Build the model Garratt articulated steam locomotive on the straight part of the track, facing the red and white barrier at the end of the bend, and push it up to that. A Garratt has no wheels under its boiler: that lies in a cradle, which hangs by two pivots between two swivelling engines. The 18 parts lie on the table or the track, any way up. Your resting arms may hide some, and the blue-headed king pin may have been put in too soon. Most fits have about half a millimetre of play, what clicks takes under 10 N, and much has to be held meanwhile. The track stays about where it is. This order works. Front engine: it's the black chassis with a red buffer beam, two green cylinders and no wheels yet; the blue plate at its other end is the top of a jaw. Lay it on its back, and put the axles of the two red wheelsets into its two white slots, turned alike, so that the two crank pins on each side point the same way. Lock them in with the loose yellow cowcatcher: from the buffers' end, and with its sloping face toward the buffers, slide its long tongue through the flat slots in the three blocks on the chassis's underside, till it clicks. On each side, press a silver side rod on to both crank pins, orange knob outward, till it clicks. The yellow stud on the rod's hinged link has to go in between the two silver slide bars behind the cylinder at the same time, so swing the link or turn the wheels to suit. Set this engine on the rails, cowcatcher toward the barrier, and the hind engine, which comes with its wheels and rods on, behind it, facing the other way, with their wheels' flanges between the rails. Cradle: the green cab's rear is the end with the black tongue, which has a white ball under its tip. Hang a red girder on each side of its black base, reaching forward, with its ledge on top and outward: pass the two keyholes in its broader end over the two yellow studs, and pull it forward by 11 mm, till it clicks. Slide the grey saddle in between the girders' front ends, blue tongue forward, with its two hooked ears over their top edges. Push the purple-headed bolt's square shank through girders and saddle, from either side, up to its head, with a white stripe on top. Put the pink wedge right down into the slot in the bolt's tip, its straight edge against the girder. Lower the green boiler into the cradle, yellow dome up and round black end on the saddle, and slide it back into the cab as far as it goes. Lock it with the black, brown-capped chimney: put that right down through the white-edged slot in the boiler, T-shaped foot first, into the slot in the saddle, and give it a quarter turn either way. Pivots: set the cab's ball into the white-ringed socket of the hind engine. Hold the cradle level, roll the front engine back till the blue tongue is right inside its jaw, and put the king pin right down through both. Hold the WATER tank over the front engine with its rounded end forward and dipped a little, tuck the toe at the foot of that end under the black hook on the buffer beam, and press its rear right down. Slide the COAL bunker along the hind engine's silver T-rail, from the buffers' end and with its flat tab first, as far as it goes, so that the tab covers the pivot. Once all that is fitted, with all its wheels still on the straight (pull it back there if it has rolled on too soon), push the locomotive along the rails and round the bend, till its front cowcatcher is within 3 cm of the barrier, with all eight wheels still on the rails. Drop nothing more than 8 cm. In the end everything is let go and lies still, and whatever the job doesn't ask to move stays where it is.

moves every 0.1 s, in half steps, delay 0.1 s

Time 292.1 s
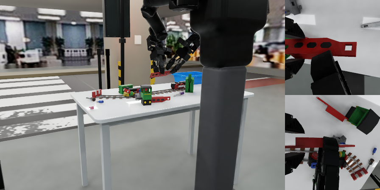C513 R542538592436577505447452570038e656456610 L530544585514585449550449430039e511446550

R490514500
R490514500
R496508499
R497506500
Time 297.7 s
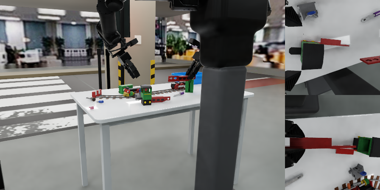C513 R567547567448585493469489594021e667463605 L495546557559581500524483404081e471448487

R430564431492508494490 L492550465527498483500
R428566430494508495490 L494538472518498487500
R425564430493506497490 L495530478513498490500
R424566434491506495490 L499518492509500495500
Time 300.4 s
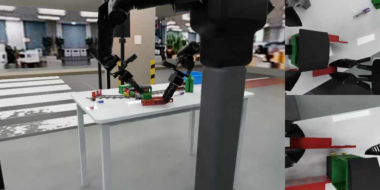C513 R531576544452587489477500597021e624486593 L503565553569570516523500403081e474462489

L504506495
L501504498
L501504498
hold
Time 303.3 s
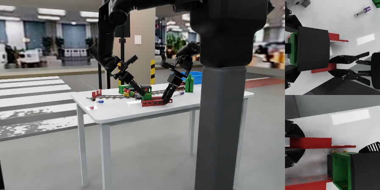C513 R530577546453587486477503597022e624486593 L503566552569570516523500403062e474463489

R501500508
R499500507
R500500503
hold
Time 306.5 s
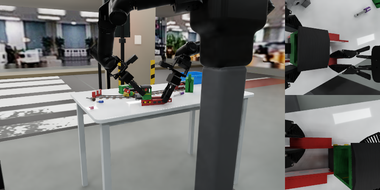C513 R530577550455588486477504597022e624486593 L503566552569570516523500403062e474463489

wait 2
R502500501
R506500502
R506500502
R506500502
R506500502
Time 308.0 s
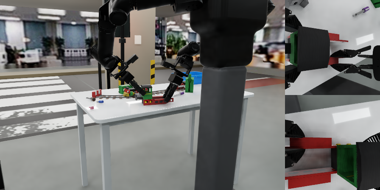C513 R533576550454588487478503597022e628487594 L504566553570570516522500403062e474463489

R507502501 L494502498
R507504501 L494502498
R506504502 L494502498
R506504502 L494502498
R507504501 L494502498
R507504501 L494502498
R506504502 L494502498
R506504502 L494502498
R506504502 L494502498
R506504502 L494502498
R506504502 L494502498
R506504502 L494502498
R506504502 L494502498
R506504502 L494502498
R504502501 L494502498
R504502501 L494502498
R502500501501498498490 L494502498
L494502498
L494502498
L494502498
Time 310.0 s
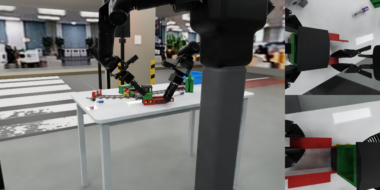C513 R533576551454588487477503597022e628487594 L505566553570569516522500403062e474463489

L494502498
L494502498
L494502498
L494502498
L494502498
L494502498
L494502498
L494502498
L494502498
L494502498
L494502498
L494502498
L494502498
R503502500500498500514 L494502498
R503502500500498500509 L494502498
R503502500501500498507 L496502499
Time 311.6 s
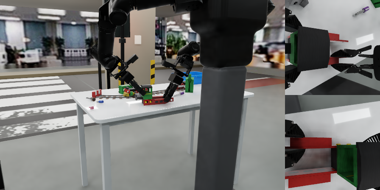C513 R533577551454588486477503597025e628487594 L504566552570570516523500403062e474463489

R497496498 L505498504
R494496498 L505498504
R496498499 L503498502
L503498502
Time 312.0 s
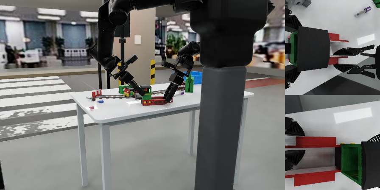C513 R534577551455588487477503597029e629486594 L503566552569570516523500403062e474463489

R513470503499500502505 L503498502
R529444508500500500505
R530438514502500501516
R523442506500498503514
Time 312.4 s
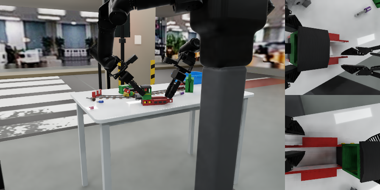C513 R538568552454588487477503597036e632484597 L503566552569570516523500403062e474463489

R515468504500498500510
R504488501
hold
hold
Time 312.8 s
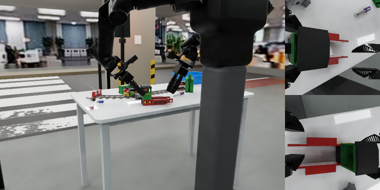C513 R540564553454588487477503597045e634482599 L503566552569570516523500403062e474463489

hold
R488520493502502501488
R476536488502502504488
R483536486500500503490
R489532491
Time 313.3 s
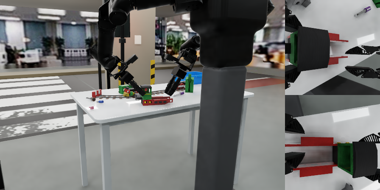C513 R536568552452587488477501597036e632484597 L503566552569570516523500403062e474463489

R487528494502500501500
R489524494
R493522492
R494518495
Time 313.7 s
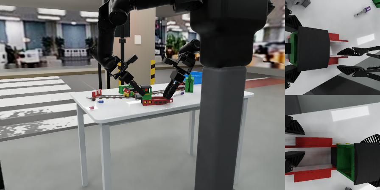C513 R533573551451587489477500597034e630486595 L503566552569570516523500403062e474463489

R495518496
R495516496
R495516496
R495516496
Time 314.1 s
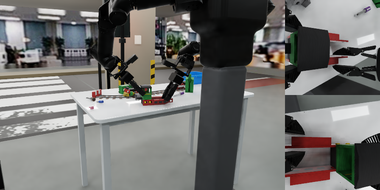C513 R532576550451587489477500597034e629487594 L503566552569570516523500403062e474463489

R497510498
R500506497
R502504497
R502504497
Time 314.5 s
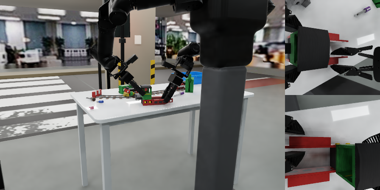C513 R531577550452587489477500597034e628488593 L503566552569570516523500403062e474463489

R502502497
hold
R501502498500500500467
R501502498500500500467
R500500500500500500476
R500500500500500500480
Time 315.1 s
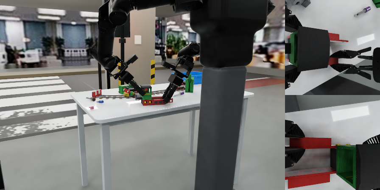C513 R531577550452587489477500597021e628488593 L503566552569570516523500403062e474463489

R500500500500500500480
R500500500500500500480
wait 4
R503500500
R504500501498500499490
R507500501
R509500502497500498490
R510500503
R510500503
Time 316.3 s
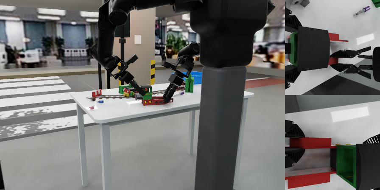C513 R532577550452587488477501597021e629488593 L504566552570570516522500403062e474463489

R512500502498500496490 L496502499
R512502502 L497502500
R510502503 L497502500
R509502502 L496502499
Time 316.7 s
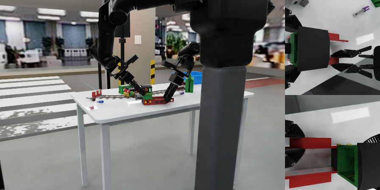C513 R533576550452587487477502597021e629487594 L504566552570570516522500402062e474463489

R509504502 L496502499
R507504501
R507502501
R507502501
R507504501
R506504499
R504504501
R504504501
R506502499
R506502499
R504504501
R504504501
R504502501
R503502500501500496490
R503500500499500494490
R500500500499498494490
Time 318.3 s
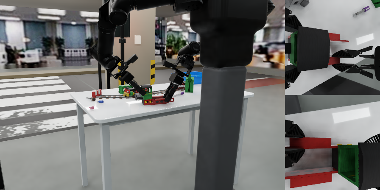C513 R533576550454588487477503597021e628487594 L504566552570570516522500403062e474463489

R498500499501498493490
hold
hold
hold
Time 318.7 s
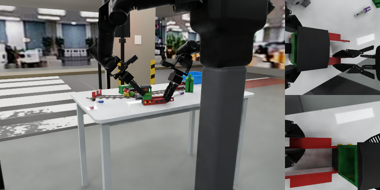C513 R533576550457589487477503597021e626486594 L503566552569570516523500403062e474463489

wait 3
R501502498500500500514
R501502498500500500509
R500500500500500500507
R490494502 L504500501
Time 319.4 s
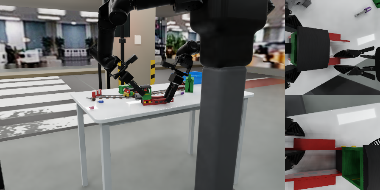C513 R534577550458590486476504597028e626486593 L503566552569570516523500403062e474463489

R492494504 L504500501
R495496503 L504500501
R495498503 L504500501
R511470506500500500505
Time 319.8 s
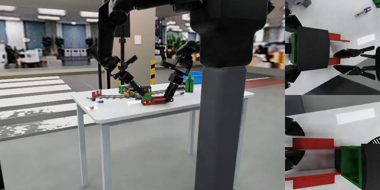C513 R534577550457589486477504597029e627486594 L503566552569570516523500403062e474463489

R527442508500500500505
R524434512500500503516
R522442508500500503514
R512468504502500501510
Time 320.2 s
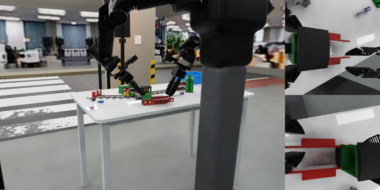C513 R538567552457589486477504597039e631483597 L503566552569570516523500403062e474463489

R502488501502498501505
hold
hold
hold
